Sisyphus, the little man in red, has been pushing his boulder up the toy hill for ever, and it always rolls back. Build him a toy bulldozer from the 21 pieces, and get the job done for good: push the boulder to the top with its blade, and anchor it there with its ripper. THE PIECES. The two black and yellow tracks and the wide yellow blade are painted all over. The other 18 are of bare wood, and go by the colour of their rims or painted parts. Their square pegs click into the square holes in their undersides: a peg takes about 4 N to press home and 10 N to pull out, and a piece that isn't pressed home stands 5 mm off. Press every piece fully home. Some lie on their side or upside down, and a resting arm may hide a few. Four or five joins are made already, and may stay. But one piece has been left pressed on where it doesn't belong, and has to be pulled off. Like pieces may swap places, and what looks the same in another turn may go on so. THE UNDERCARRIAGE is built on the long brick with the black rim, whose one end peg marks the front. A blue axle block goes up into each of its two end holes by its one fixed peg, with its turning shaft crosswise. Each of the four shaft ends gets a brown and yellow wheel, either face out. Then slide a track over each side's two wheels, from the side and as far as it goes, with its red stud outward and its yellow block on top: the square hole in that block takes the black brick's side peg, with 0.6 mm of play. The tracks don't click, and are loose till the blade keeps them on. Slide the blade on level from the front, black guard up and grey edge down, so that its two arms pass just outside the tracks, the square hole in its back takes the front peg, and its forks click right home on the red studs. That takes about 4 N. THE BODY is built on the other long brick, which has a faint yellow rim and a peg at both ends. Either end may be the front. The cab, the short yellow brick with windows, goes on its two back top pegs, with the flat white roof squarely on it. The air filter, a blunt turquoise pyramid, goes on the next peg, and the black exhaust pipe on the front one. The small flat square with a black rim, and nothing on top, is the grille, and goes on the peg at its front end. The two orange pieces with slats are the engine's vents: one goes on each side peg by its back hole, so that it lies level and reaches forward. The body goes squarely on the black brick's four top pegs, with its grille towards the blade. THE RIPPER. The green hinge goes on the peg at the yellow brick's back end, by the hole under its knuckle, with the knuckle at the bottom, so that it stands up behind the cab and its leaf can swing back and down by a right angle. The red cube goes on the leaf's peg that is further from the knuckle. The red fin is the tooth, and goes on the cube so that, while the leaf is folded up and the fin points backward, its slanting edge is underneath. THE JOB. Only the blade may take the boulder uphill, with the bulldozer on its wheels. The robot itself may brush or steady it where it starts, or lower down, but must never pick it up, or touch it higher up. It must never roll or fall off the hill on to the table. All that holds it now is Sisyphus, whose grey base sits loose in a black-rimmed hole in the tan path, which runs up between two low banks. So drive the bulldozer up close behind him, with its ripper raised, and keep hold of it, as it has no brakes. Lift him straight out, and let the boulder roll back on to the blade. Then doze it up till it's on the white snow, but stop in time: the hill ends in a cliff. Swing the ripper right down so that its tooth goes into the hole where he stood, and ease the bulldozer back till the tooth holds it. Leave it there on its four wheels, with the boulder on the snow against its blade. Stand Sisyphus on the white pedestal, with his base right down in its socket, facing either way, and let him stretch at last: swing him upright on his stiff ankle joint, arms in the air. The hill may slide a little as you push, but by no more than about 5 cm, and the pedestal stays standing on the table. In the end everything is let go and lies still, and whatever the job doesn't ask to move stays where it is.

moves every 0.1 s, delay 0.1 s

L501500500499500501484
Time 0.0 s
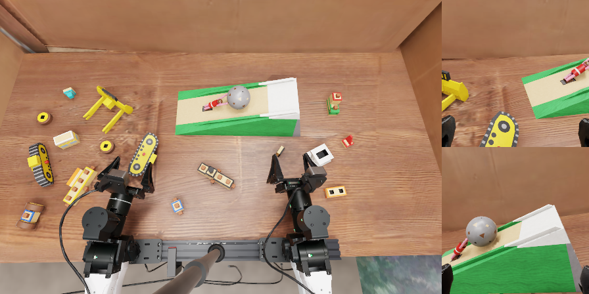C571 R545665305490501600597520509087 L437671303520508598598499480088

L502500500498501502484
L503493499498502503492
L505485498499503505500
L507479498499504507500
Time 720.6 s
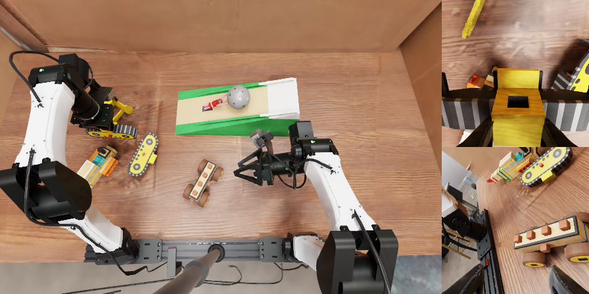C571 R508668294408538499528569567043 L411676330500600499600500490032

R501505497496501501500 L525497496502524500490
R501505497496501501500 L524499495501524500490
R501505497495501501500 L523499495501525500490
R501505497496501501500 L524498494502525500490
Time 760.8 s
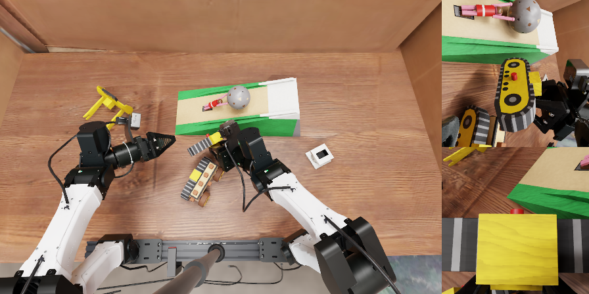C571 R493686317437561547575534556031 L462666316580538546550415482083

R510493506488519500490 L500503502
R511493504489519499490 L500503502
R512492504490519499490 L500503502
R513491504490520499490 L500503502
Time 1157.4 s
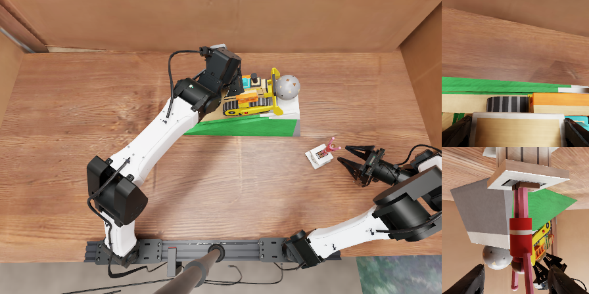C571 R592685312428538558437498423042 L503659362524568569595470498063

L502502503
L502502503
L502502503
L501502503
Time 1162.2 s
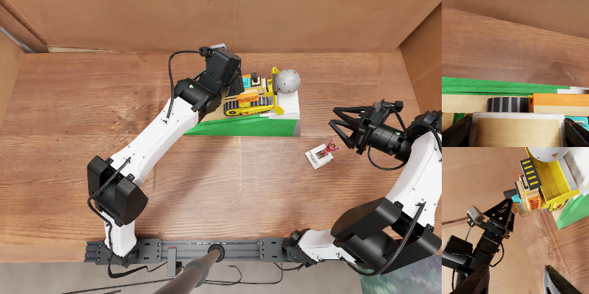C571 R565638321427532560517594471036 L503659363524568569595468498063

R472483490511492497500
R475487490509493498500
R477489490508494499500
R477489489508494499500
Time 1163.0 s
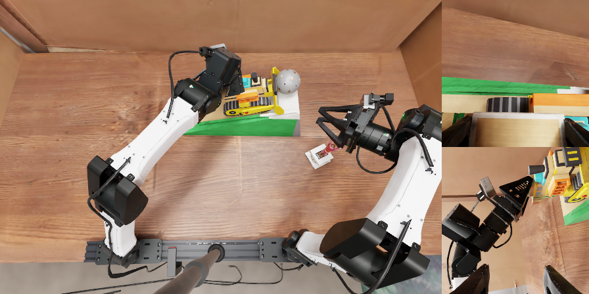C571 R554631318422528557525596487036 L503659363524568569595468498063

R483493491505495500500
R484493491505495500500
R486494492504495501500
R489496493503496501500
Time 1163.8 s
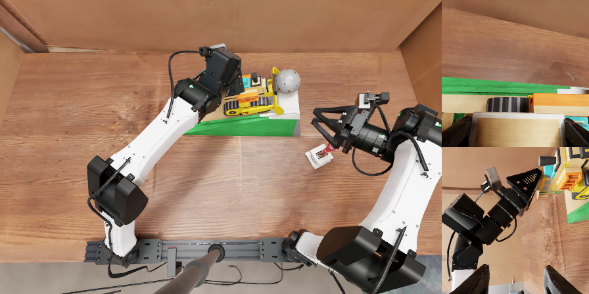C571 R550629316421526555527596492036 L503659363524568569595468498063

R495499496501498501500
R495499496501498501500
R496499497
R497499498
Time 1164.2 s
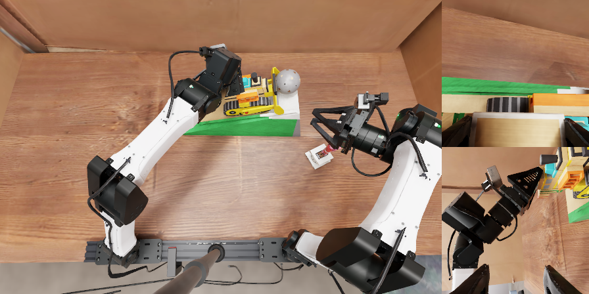C571 R550629316421526555527596493036 L503659363524568569595469498063

R497499497
R497499498
R498499498
R498499498
R499499498
R499499498
R499500498
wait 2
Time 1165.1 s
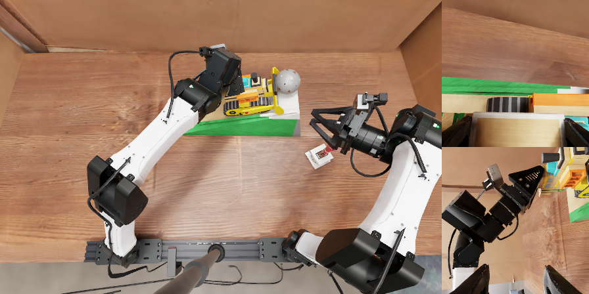C571 R549628316420526555526596493036 L503659362524568569595469498063

hold
R495501501505497496500
R490501502510493491500
R491504507513491487500
R496508513516491484500
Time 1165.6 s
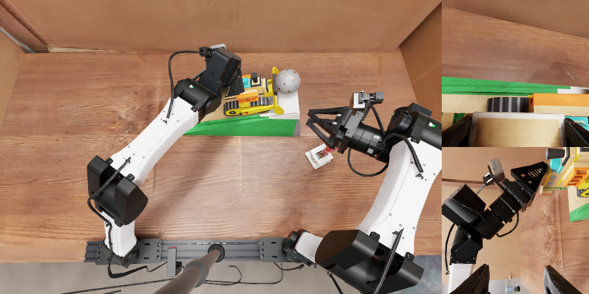C571 R546629316419526552529596499036 L503659362524568569595469498063

R500510517516492482500
R502511520516492481500
R502512522515492481500
R502511523515492481500
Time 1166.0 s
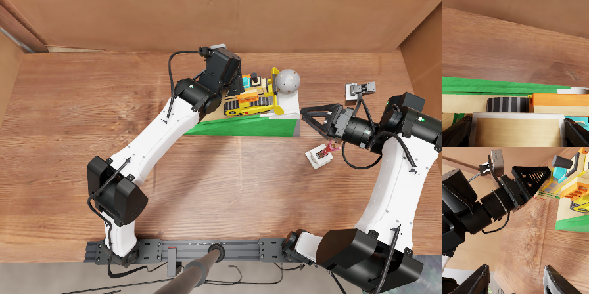C571 R544631319418530549543588519036 L503659362524568569595469498063

R502511522515492482500
R502511522516492482500
R501511523517492481500
R501511524517492481500
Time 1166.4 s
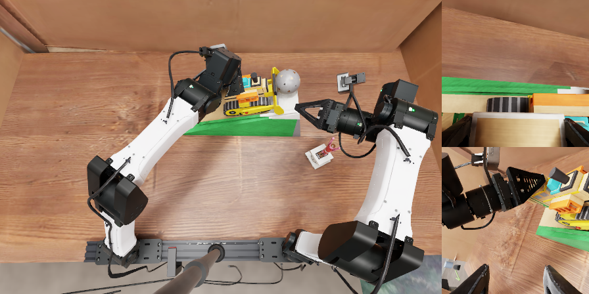C571 R543634325419535547554575537036 L503659362524568569595469498063

R500510524516492482500
R500510525516493482500
R500510526517493482500
R500509525517493483500
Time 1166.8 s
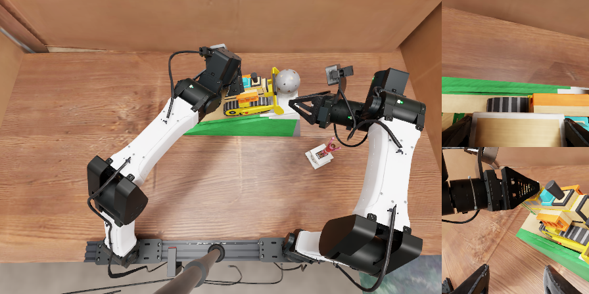C571 R541637330421540546561557555036 L503659362524568569595469498063

R499509526517493483500
R499508527517493483500
R498507527517493483500
R498506528518493483500
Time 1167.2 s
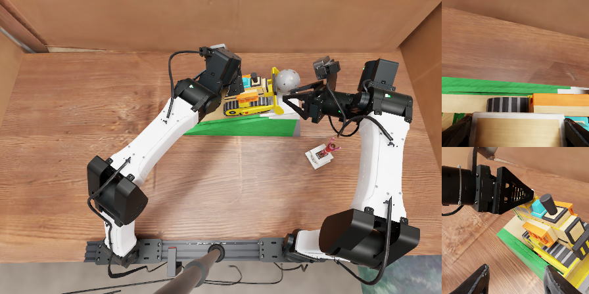C571 R539639336423544546562537569036 L503659363524568569595469498063

R497506529518493483500
R497506529518493483500
R496505529518494483500
R496505530519494484500
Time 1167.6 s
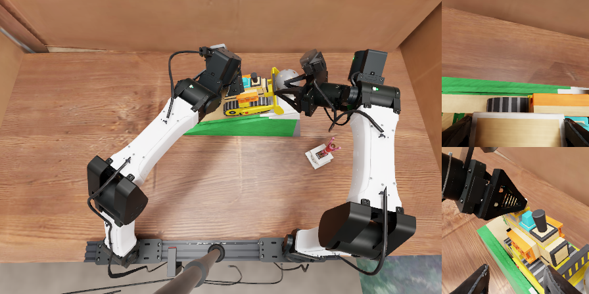C571 R536641343425547547559514580036 L503659363524568569595469498063

R496504528517495485500
R496504527515496486500
R495507525511498489500
R496508522507499492500
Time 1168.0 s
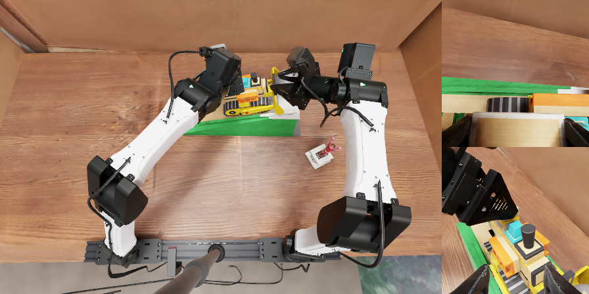C571 R533642349427548549552492585036 L503659363524568569595469498063

R497510519504501494500
R498510518502501495500
R499511515501502497500
R500513514499502497500
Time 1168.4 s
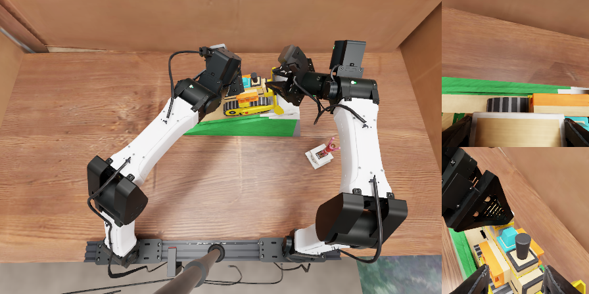C571 R530643352428548550550485586036 L503659363524568569595469498063

R500513512498503498500
R500515511497503498500
R501515510497503499500
R503516508496503499500
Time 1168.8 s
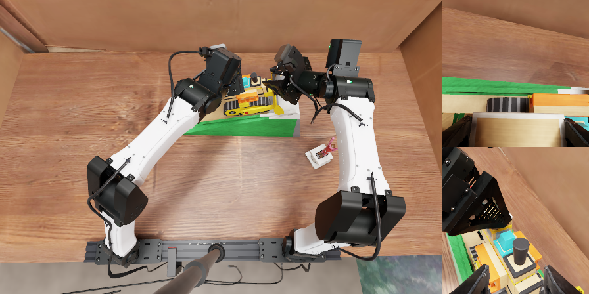C571 R529644353428548550549483586036 L503659363524568569595469498063

R504516507495503499500
R504515508496503499500
R503514508496503499500
R503514507496503499500
R503514507496503499500
R504514508496503499500
R504513508496503499500
R503513508496503499500
R504513508496503499500
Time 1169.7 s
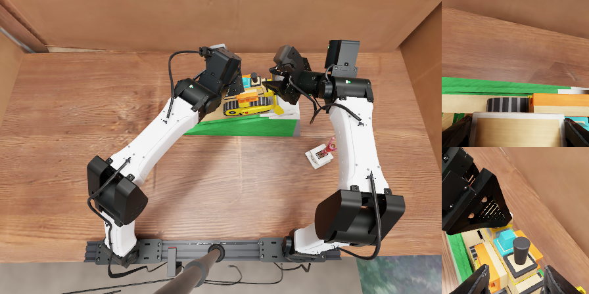C571 R529645353428549550549483586036 L503659363523568569595469499063

R503512507496503499500
R503512507496503499500
R504512507496503499500
R503512507496503500500
R503512507497503499500
R503512507496503499500
R503512507496503500500
R503511508497503500500
R503511507497503499500
R503511507496503500500
R502513509496503500500
R500514510496503499500
R497516512496503499500
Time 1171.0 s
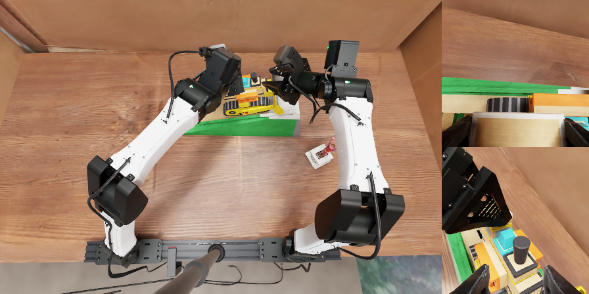C571 R529645353428549550548483586036 L503659363523568569595469499063

R496518514497503499500
R494520516497503500500
R493524516495504500500
R495523513494504500500
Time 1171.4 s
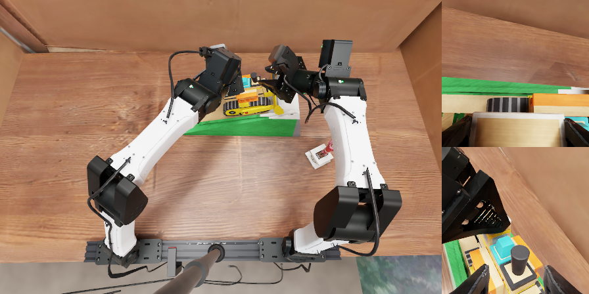C571 R526646356428548550547481586036 L503659363523568569595469499063

R496522512494504499500
R497519513495504499500
R497518513496504499500
R499517512496504500500
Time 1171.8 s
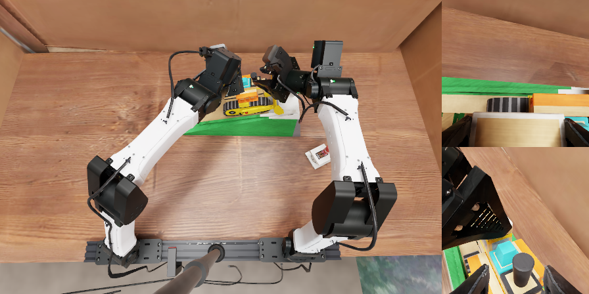C571 R523649357428549549547482586036 L503659363523568569595469499063

R500516511496505500500
R499518511495504499500
R497519512495504499500
R497518513496504499500
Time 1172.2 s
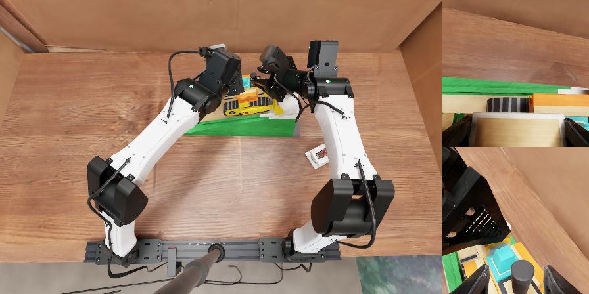C571 R521650358428549549547482586036 L503659363523568569595469499063

R499515512496504499500
R502514510496504500500
R503513509496504500500
R503512509497504500500
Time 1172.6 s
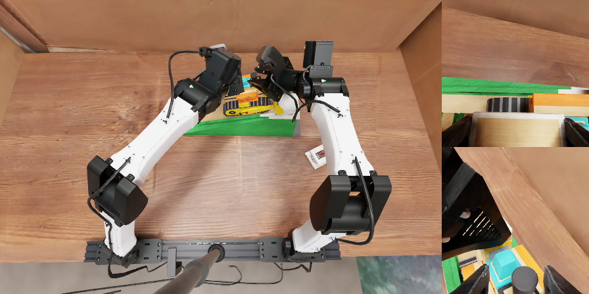C571 R520652359428549549547483586036 L503659363523568569595469499063

R504512508497504499500
R504513508496504499500
R503512507496504499500
R503512507496504499500
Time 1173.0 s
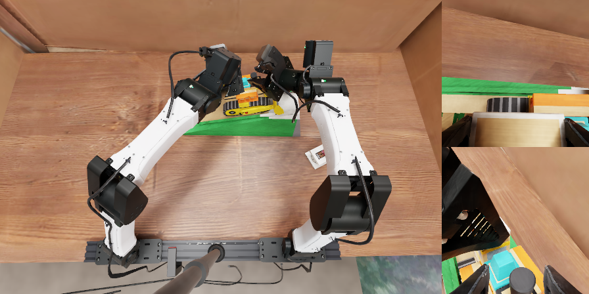C571 R520652360428549550548482586036 L503659363523568569595469499063

R503512507496504500500
R503512507496504500500
R503512507496504500500
R503512507496503499500
R503512507497503499500
R504515510496504499500
R505518511494505499500
R505520512494505499500
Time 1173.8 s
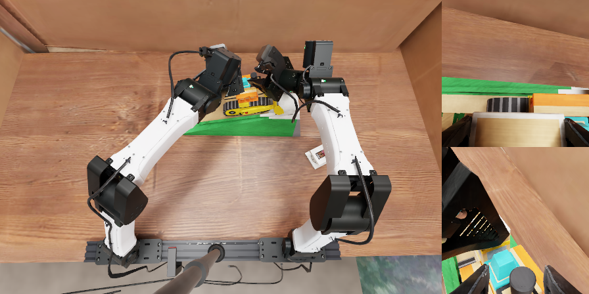C571 R520652360428549550548483586036 L503659363523568569595469499063

R505517511495505499500
R504513510496505499500
R503506506498504499500
R502501504500502500500
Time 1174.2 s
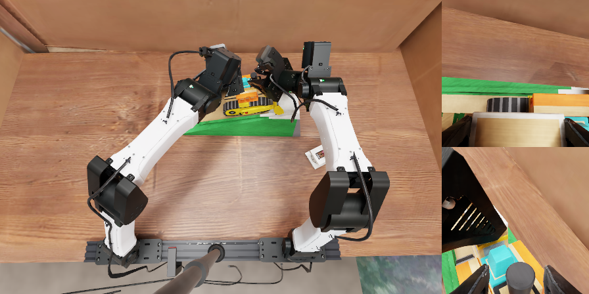C571 R520654361429550549549485586036 L503659363523568569595469499063

R502501503
R502501504
R502501504
R502501504
R502501504
R502501504
R502501504
R502501504
R502501503
R502502502
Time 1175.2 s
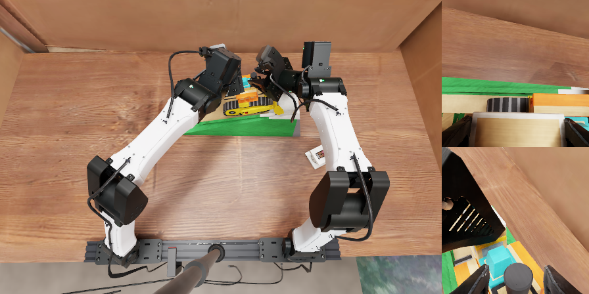C571 R520654361429550550549484586036 L503659363523568569595469499063

R502502502
R502502502
R502502502
R502502502499502500464
R502502502499502500464
R502502501499502499483
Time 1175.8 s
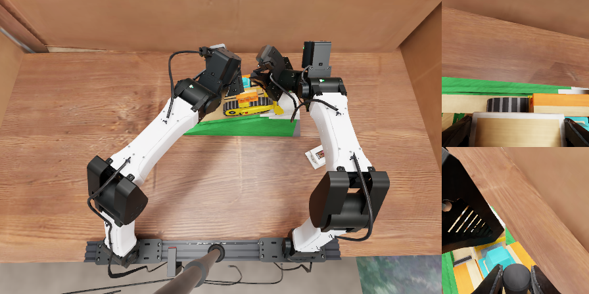C571 R521654361429550550550485585017 L503659363523568569595469499063

R501502501499501499483
R502502501499501499483
R502502501
R502502501
R501502501
R501502501
R501502501
R502502501
R501502501
R501502501
R501502501
R501502501
R502502502
R502502502
R502502501
R502501502 L500499500500500500520
R503501502500502499490 L500499500500500500520
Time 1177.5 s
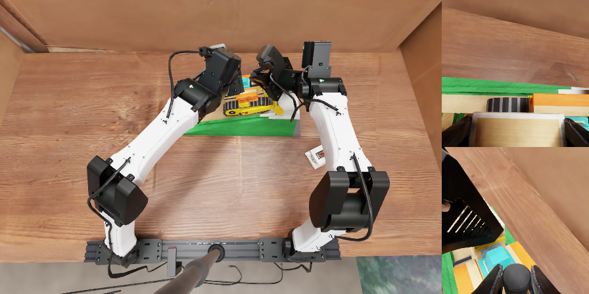C571 R521654361429550550550485585017 L503659363523568569595469499064

R504501502 L499498500500500500517
R505500503 L499497500
R506500503 L498494500
R507500503 L497492500
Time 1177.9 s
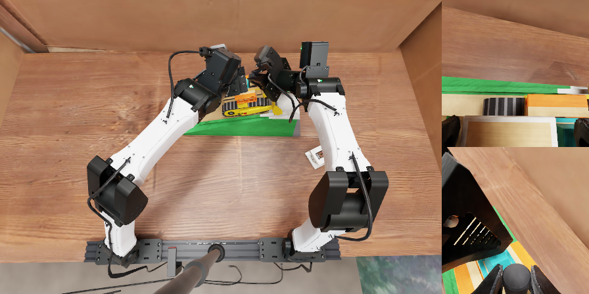C571 R519654361429550549549485586017 L503660362524568569595469498082

R507499503 L496486500
R507500503 L495479501
R506499503 L494471502
R506499503 L493466504503500499500
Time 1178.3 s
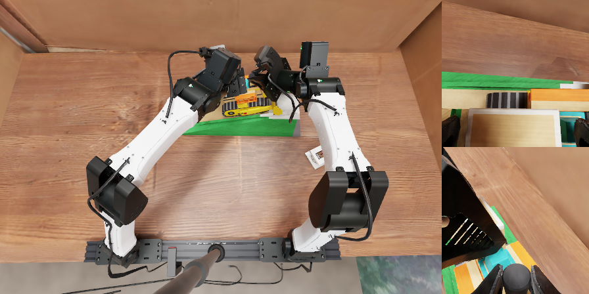C571 R519654361429550549549485586017 L503659361523570567595470498082

R507499503 L491465505504499499500
R507499503 L491468506504499499500
R507499503 L492475505503499499500
R506499503 L492479505
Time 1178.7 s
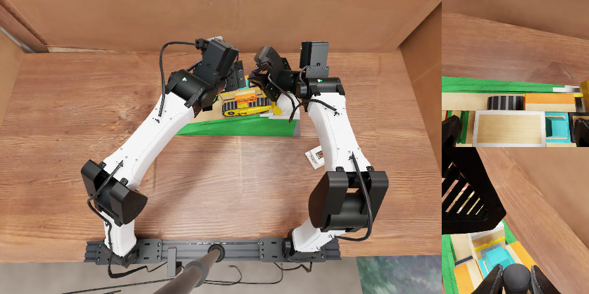C571 R519654361429550549549485586017 L501651361524569568595469498082

R506499503 L492482504
R506499503 L491483504
R506499503 L492484504
R506499503 L491485504
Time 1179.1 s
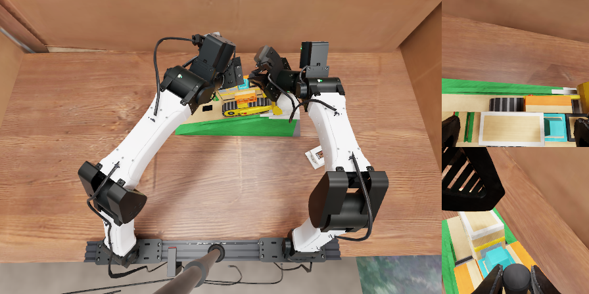C571 R519654361429550549549485586017 L500649361524569568595469498082

R506499503 L490486504
R506499503 L491487503
R506499503 L492487502
R506499503 L494487501
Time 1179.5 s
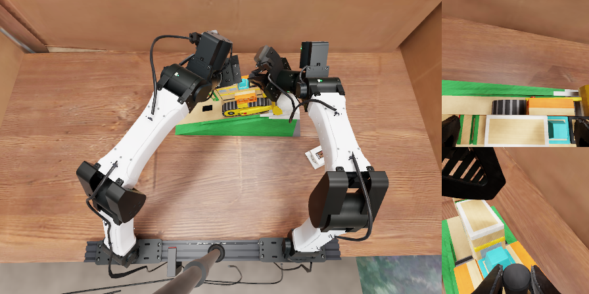C571 R519654361429550549549485586017 L498648362524569568595469498082

R506499503 L494486501
R505499503 L494487501
R505499502 L494486501
R504500502 L494486501
R503500502 L494486501
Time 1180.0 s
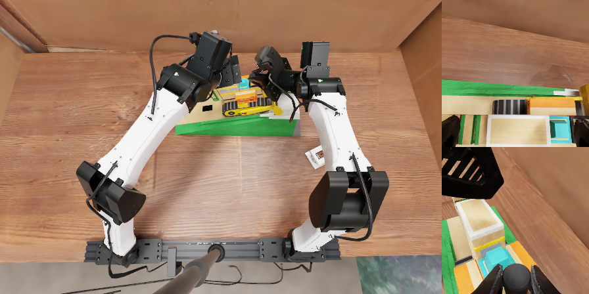C571 R520654361429550549549486586017 L498648362524569568595469498082

R503500502 L494486501
R503500502 L494486501
R503500502 L494486501
R503500502 L495486502
R503500502 L496486501
R503500502 L496486501
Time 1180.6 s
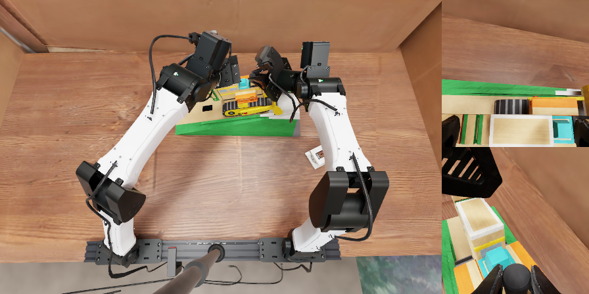C571 R520654361429550549550486586017 L498649362524570568595469498082

R503500502 L496486501
R502500501 L497486501
L497486501
L497487501
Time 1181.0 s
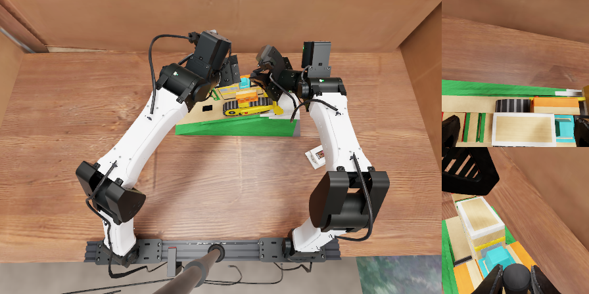C571 R520654361429550550550485585017 L498648362524570568595469498082

L497488500
L497488500
L497489500
L497489501
L497489501
L497489501
L497489501
L497489500
L498491500
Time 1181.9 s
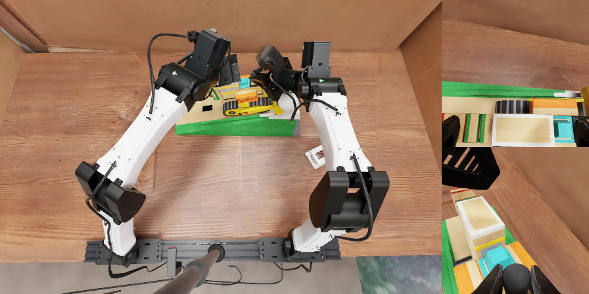C571 R520654361429550550550485585017 L498647363524569568595469498082

L498493499
L498493499
L498493499
L498493499
L498493499
L498493499
L498493499
L498493499
L498493499
L498493499
L499493499
L499495500
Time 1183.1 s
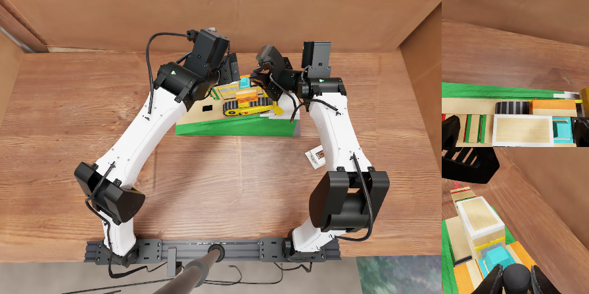C571 R520654361429550550550486585017 L497646363524569569595469498082

L499497500
L499498500
L499498500
L498489499503501499475
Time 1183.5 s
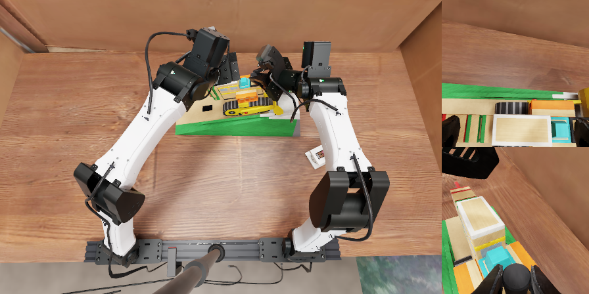C571 R520654361429550550550486585017 L497646363524568569595469498082

L497480498505503499475
L497473498507506498487
L499471499509509498500
L500473500511512499500
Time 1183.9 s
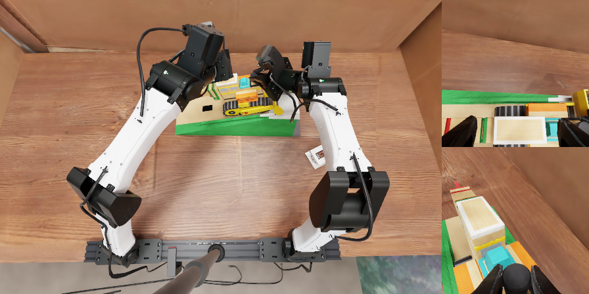C571 R520654361429550550550486585017 L496639363527564572594467494057

L501478499511514501500
L500483497510516503500
L501486497511517504500
L501495497509519507500
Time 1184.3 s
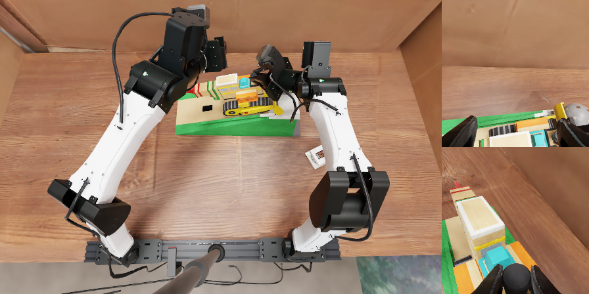C571 R520654361429550550550486585017 L494625364537550579592467478057

L502504496506520510500
L505519499502522512500
L507530502500523514500
L508537503498524514500
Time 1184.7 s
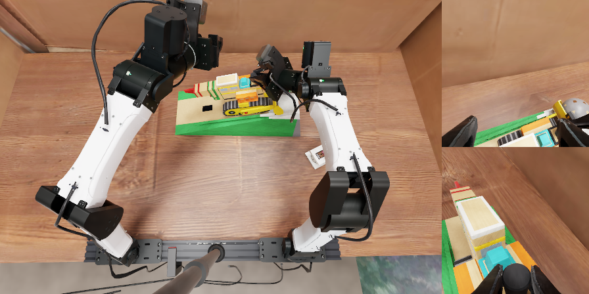C571 R521654361429550550550486585017 L492620363547545576589477459057

L509541505497524514500
L510542507497525512500
L509541506498526511500
L507538504499526509500
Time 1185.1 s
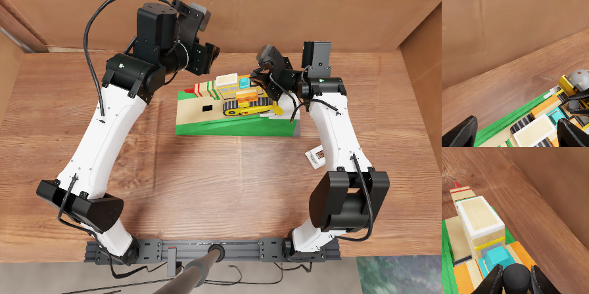C571 R521654361429550550550486585017 L491627363555553565580488442057

L506533502501527508500
L506530500502528506500
L505529500502528505500
L504529499502528503500
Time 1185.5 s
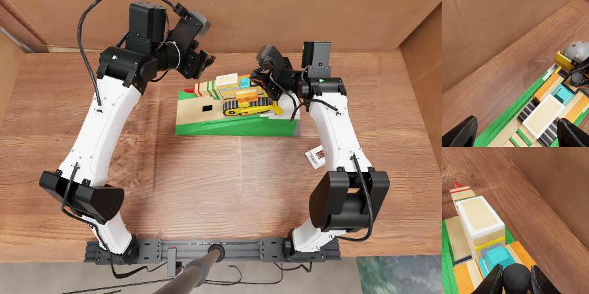C571 R521654361430550550550485585017 L489632363564556553566496425057

L504528499503528501500
L503525498504528499500
L501523497505528498500
L500520496507527495500
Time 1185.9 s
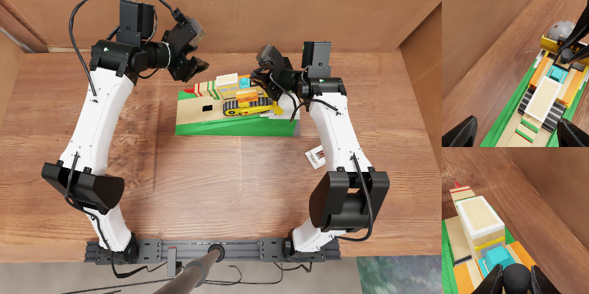C571 R521654361430550550550485585017 L486635362573556539546502411057

L499518497508526493500
L498517496508525492500
L497518496507525491500
L495516498508524489500
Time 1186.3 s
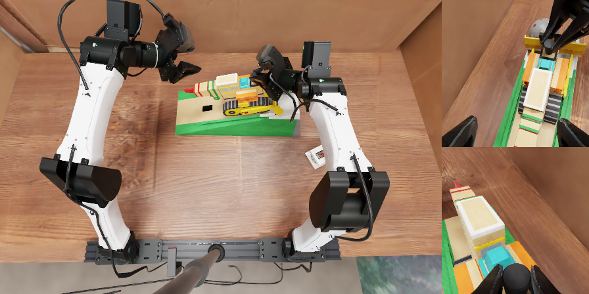C571 R521654361430550550550485585017 L483636361582550527526510404057

L493514499510523487500
L493527502504519488500
L495541504498516489500
L497548507494512491500
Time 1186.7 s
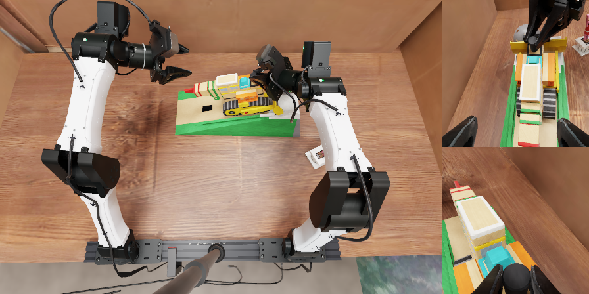C571 R521654361430550550550485585017 L478638360590541515509515402057

L497553507491510492500
L496552506490508493500
L496548506492507493500
L496545506493506493500
